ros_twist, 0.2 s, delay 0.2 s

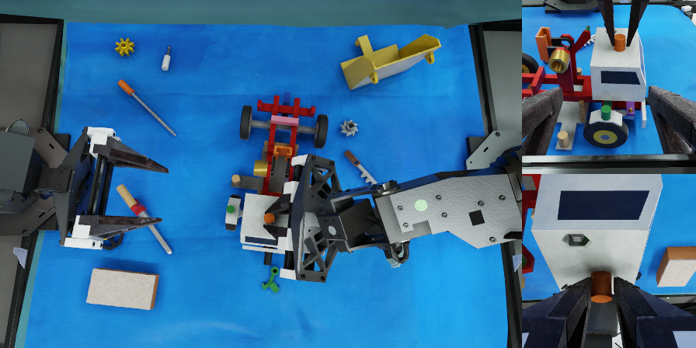R -83 -4 149, 6 50 -87, -99 11 0, 15. L -56 153 198, -6 -99 -12, -100 6 2, 62. Camera -136 20 657, 23 -1 -97, 1 -100 1

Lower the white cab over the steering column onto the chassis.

right_twist: {linear: {x: 0.001, y: -0.001, z: -0.020}, angular: {x: 0.00, y: 0.00, z: 0.00}}
right_gripper: {position: 0.000}
left_twist: {linear: {x: 0.000, y: 0.000, z: 0.000}, angular: {x: 0.00, y: 0.00, z: 0.00}}
left_gripper: {position: 0.063}
